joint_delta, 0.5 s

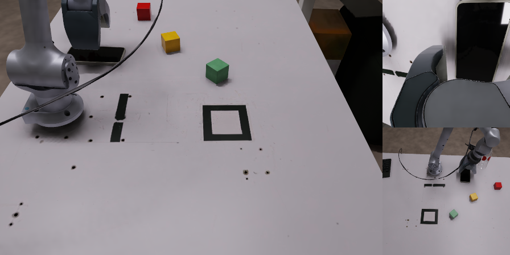R joints 82 110 -67 70 -1 -2, 35 204 59, -5 -39 -92, 10 92 -39, 91. Camera 271 -511 484, 2 70 -72, 100 -3 0

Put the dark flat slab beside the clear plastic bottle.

R510509516481498495501
